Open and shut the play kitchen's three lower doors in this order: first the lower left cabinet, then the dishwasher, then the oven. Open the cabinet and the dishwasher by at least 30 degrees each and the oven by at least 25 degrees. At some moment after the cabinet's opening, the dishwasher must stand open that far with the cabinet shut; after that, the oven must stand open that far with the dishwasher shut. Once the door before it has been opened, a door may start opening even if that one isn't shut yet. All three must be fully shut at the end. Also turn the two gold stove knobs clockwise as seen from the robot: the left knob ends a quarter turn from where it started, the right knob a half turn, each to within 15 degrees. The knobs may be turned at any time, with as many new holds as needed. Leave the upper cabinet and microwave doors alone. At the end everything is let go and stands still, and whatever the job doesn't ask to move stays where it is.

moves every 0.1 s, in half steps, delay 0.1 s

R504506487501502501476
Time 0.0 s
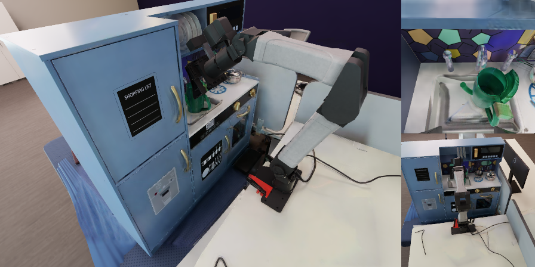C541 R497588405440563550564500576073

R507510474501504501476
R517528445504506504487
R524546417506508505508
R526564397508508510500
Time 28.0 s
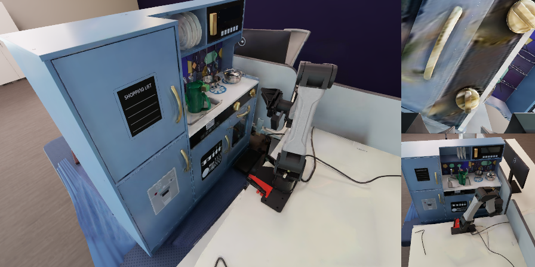C541 R566615455419499558473412461037

R470514486497486500500
R478512488497490500500
R488512492
R497508494
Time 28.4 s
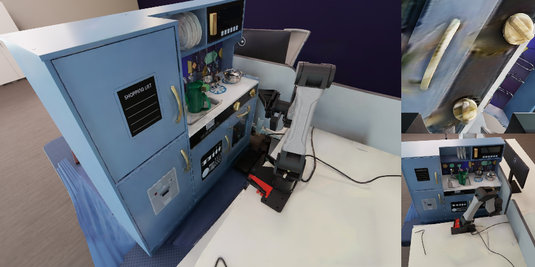C541 R562616454415500553475412459037

R498506496
R500504497
hold
hold
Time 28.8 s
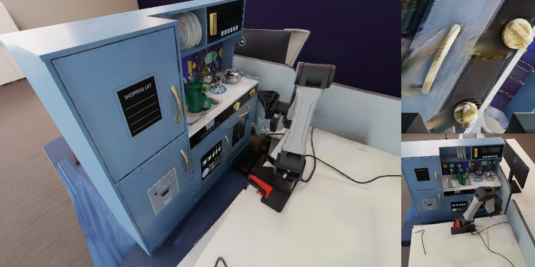C541 R561617453415500552475412460037

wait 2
R495500509
R488500513497500503500
R481500518
R480500519497500503500
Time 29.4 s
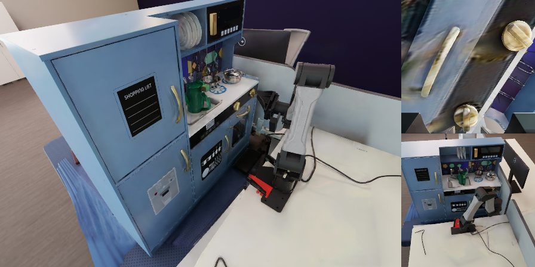C541 R560618453414500551477411461037

R490496520
R501494520
R506494517501504501494
R508496515500504500494
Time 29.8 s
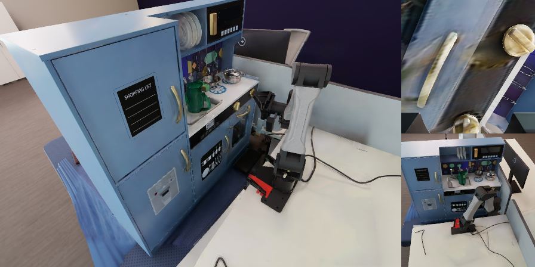C541 R557618454413500550478411461035

R508494512500504500494
R508492512
R506490511503504500493
R505492507
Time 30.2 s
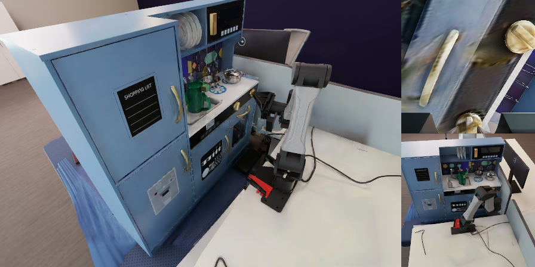C541 R557619455414500551478410463025

R499494504503502500492
R494496503
R493496502501500501479
R494496500501498501484
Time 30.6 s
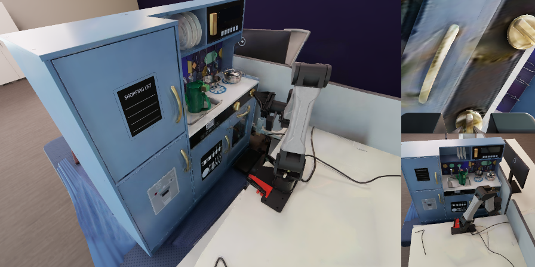C541 R557618456414500552477410462012

R497500500499500501492
R497500500500500500492
R497500500501500499492
R496500502492498506492
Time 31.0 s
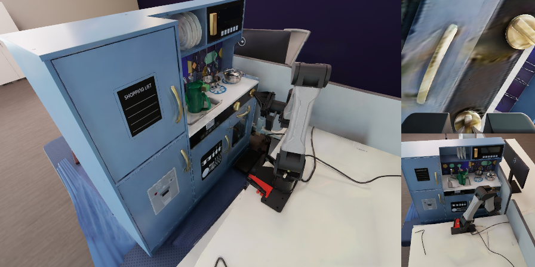C541 R557618456414500552478410462008

R496500502482498511492
R494500503460498526492
R493502505441496538492
R493502505420496549492
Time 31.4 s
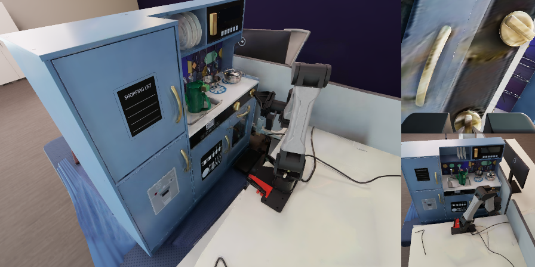C541 R557618456414499551483406470008

R492502506408498557492
R492502506401500561492
R492502506398502564492
R493502505399504567492
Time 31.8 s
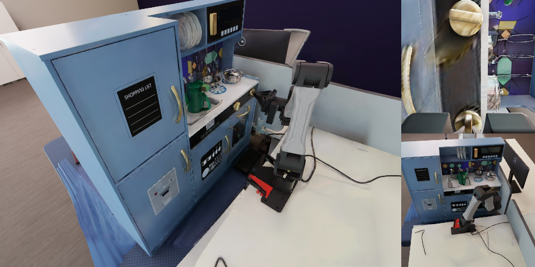C541 R557619456414497550508401509008

R493502505399506570492
R492500506400506571492
R492500506400508571492
R493500505400510574492
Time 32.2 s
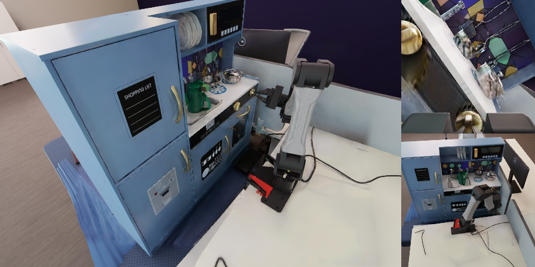C541 R557619456416495554537421550008

R493500505402514576492
R493500505403516580492
R493500505406518582492
R495498506409522585492
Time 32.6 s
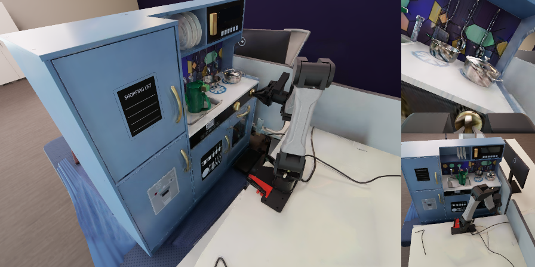C541 R557620456421492561560466573008

R496498504412526588492
R496498504415528591492
R497498503418534593492
R499498504421536596492
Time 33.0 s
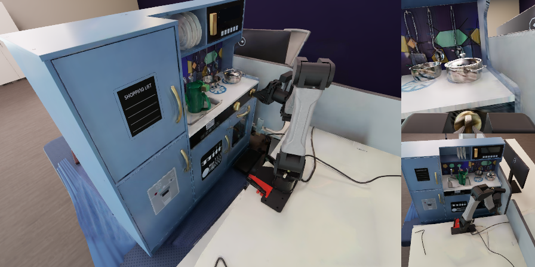C541 R556620455431489572569521569008

R499498504425538597492
R500498506434534591492
R499500507443532583492
R499500507456526566492
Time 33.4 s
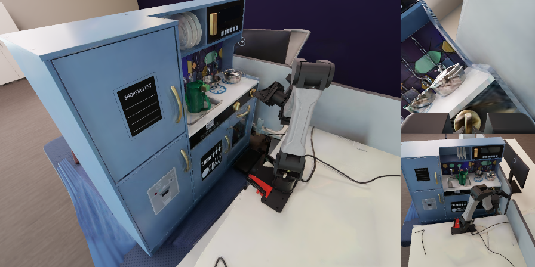C541 R556619455448490585557569544008

R499500507467522551492
R498500509478516534492
R498502509485510519492
R498502509491508510492
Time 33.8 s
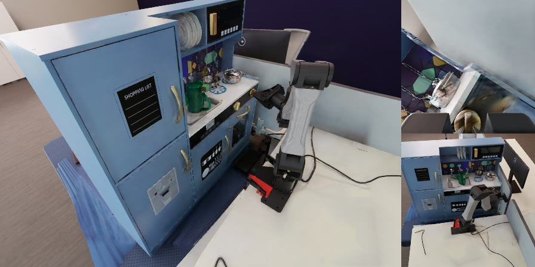C541 R556619454456491590542586529008

R498502509493506505492
R498502509494506503492
R498502509494506503492
R498502509494506503492
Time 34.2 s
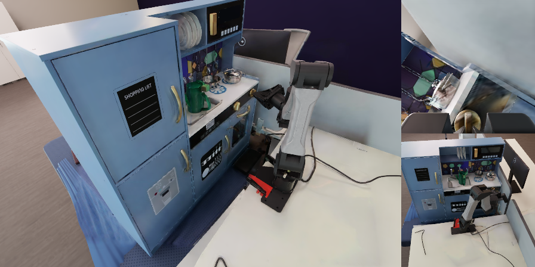C541 R556619454457491590540587528008

R498502509494506503492
R503502503496506502492
R510502498496506502492
R511502497496506502537
R514502494496506502537
R514502491496506502532
R513498485497502500511
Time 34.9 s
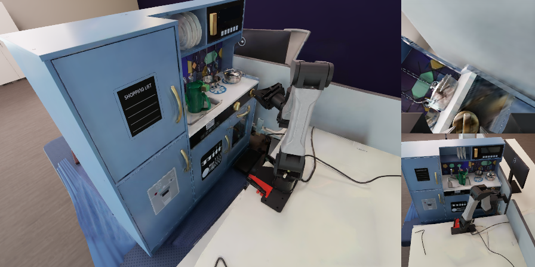C541 R557619455458492591540588526040

R517498481
R524498476496502499500
R529500462498500493500
R526502448499496486500
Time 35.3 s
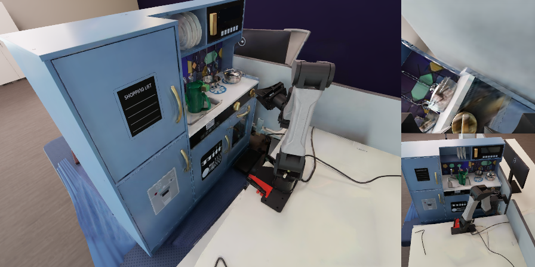C541 R560619454461492592540588525045

R501502431510486468500
R479502419518478454500
R451502405530468438500
R437502397539462427500
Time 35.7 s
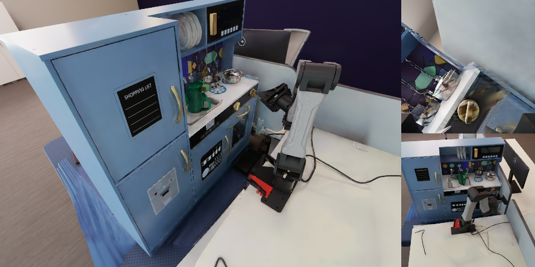C541 R560618446456493590551580531045

R428506397547458427500
R422508402552454428500
R421510415549454437500
R424506423548456444500
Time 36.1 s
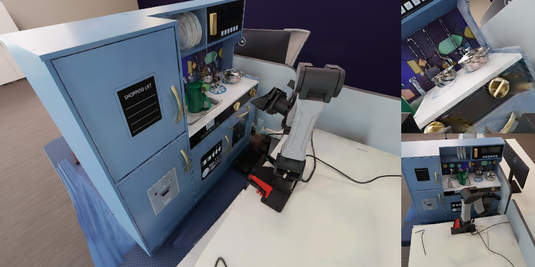C541 R550617432439492579565552556045

R439504445540466458490
R450510463531474469490
R465512482520484481500
R474510493514492488500
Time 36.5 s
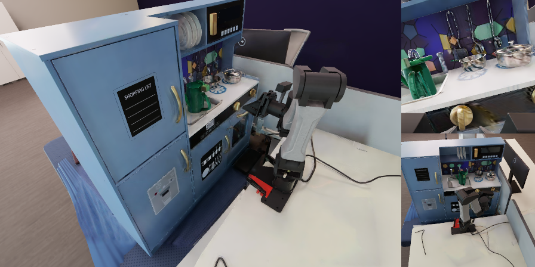C541 R541617425425492565562526574034

R488510495508496494500
R496508496
R501506496
R503502494
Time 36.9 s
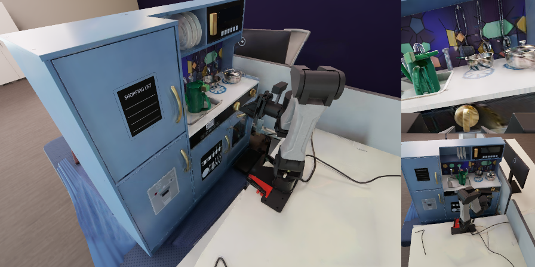C541 R538618425423491563560522577036

R503502494
R501504493
R501506493
R501504496
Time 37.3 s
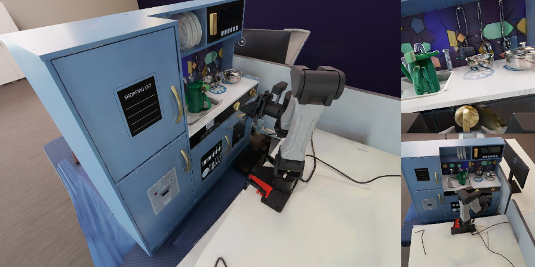C541 R538618425423491563560521577036

hold
hold
hold
R492500503
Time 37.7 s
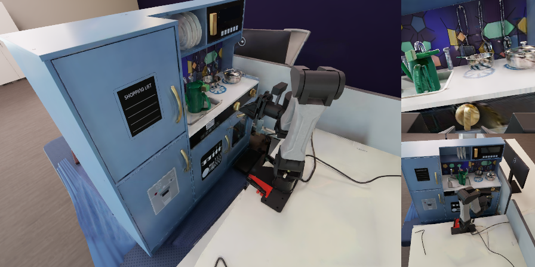C541 R538618425423491563560520577036

R486500509
R482500514501500499500
R481500518
R490502518
R497500519
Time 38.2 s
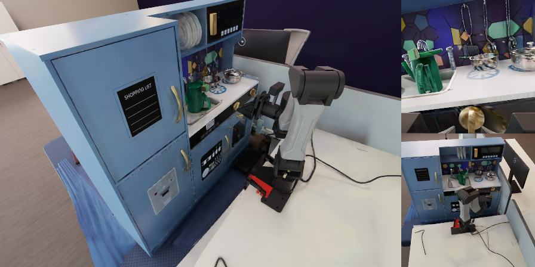C541 R535618425421491561559518579036

R501502517497504500495
R501502514497504500495
R501502511
R499502510
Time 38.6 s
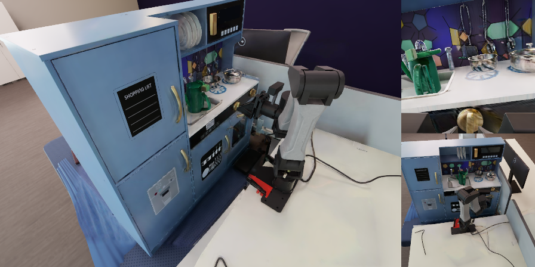C541 R535618426422491562560518578029

R500500508
R500500506
hold
hold
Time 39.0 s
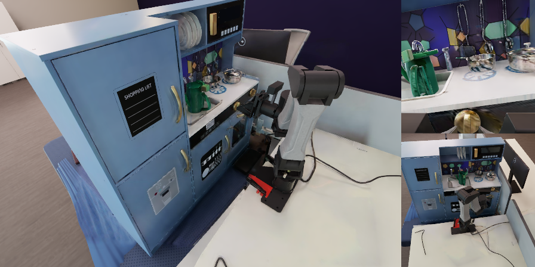C541 R535618427423491563561519577030

hold
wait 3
R499500499500498500493
R499500499500498500493
R499500499500498500494
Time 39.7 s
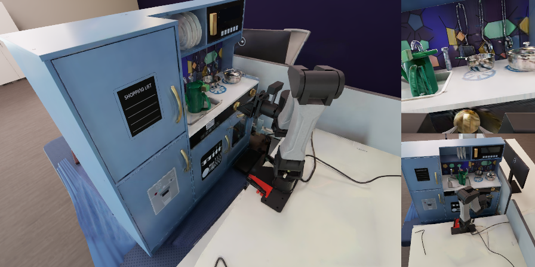C541 R535618427423492563561519577023

R499500499500498500505
hold
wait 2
R496498502500500500494
R494498503500500500494
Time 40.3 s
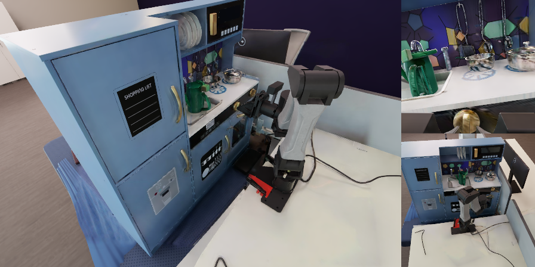C541 R535618427423492563561519577022

R494500503500500500480
R500500503500500500486
R503500503500502500492
R501500501500502500492
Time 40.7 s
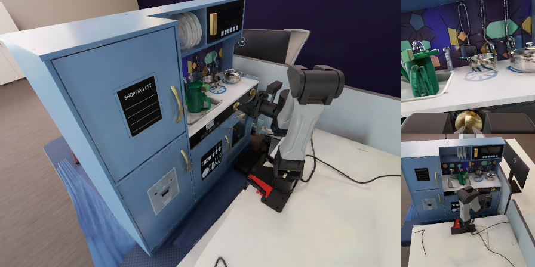C541 R534618427422492562560519578008

R501502501500502500492
R500502503492502506492
R500500503482500514492
R499500504459500530492
R495500506437498546492
R495500506419498559492
R495500506408498568492
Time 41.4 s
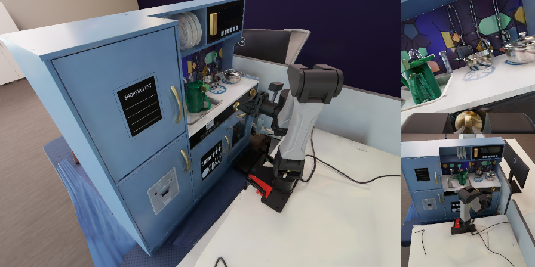C541 R534618427423492563556540573008

R495500506399498573492
R496500504396500576492
R496500504393500576492
R496500504393500576492
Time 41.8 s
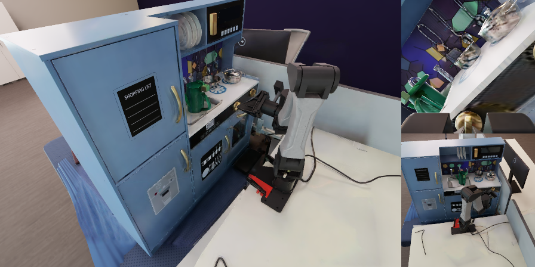C541 R534618426424495564534582547008

R496500504399498570492
R496500504407498564492
R496500504425498550492
R496500504442498540492
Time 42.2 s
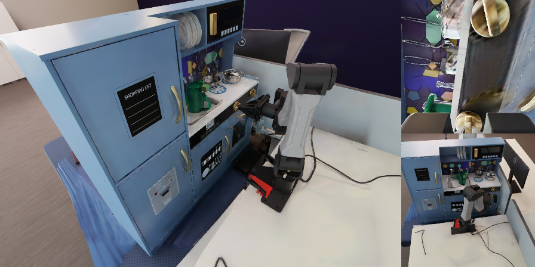C541 R534617426424499565504600506008

R496502504460498526492
R496502504475498515492
R496502504485500508492
R496502504489500506492
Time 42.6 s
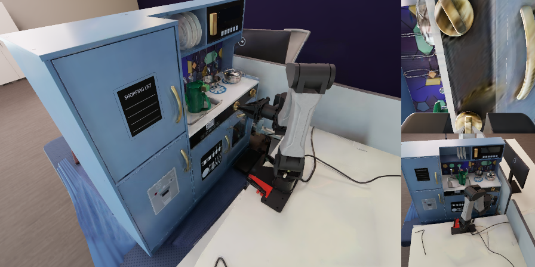C541 R534617426424501564492599489008

R496502504490500505492
R496502504493500505492
R496502504494500503492
R496502504
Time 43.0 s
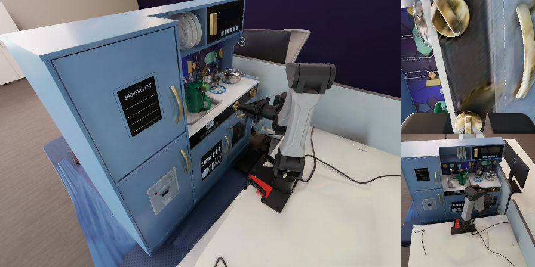C541 R534617426423502564491599487008

R496502504
R496502504
R503502500
R508502494
R510502492496500502537
R512502492496500502537
R512502489497500500533
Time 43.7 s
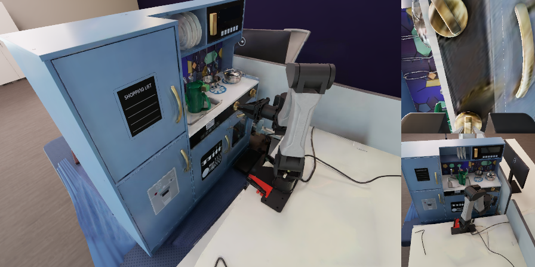C541 R534617426423502564491599486022

R515500487499500501511
R519498482499500499500
R524498476
R540506471497502494500
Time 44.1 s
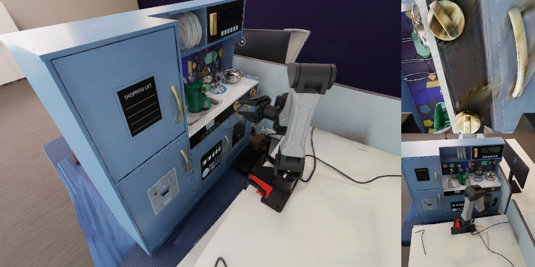C541 R536617426424503565490598484045

R554514468495504490500
R561540483491510483500
R561562501486514479500
R551584524482510470500
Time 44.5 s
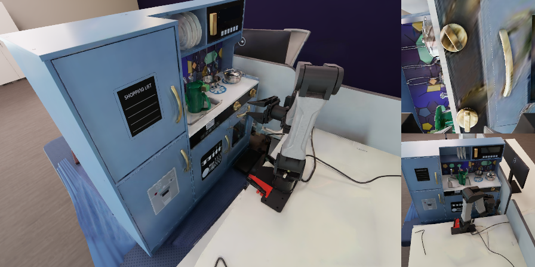C541 R545619425428508569495598483044

R544592540480508463500
R536592546480504457500
R529596542477502454500
R506584532475496459500
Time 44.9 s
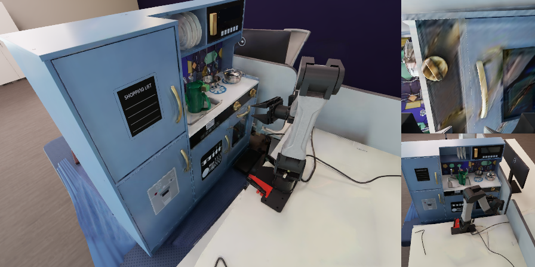C541 R552629434433524571511597478044

R489566527478492464500
R480546517483492474500
R482532511486496482500
R494524503490500491500
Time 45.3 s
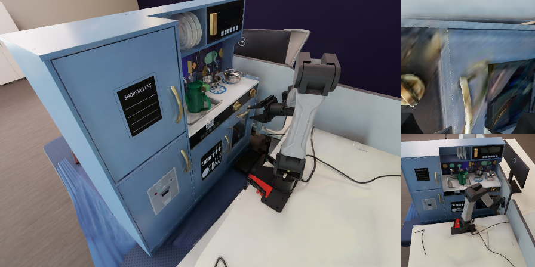C541 R549636439435539565528592472044

R501518499493502493500
R507514498496502496500
R506510500
R506506500
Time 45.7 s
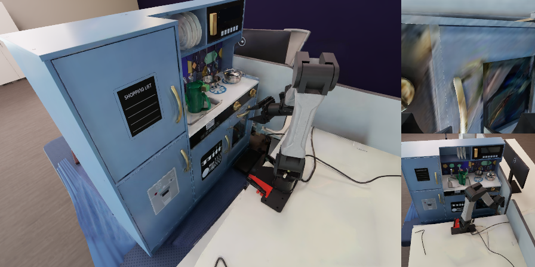C541 R548638439436543563530590469044

R506506503
R504504501
R504504501
hold
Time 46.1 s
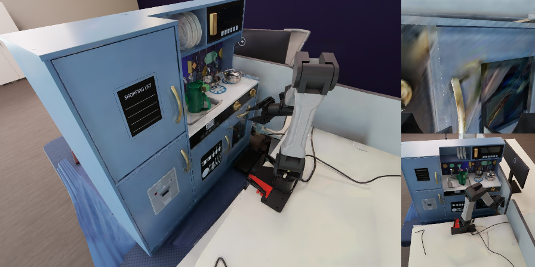C541 R549639439436544563531590468044

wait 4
R493498505500500500495
R486498509500500500495
R481498515500500500492
R477496520
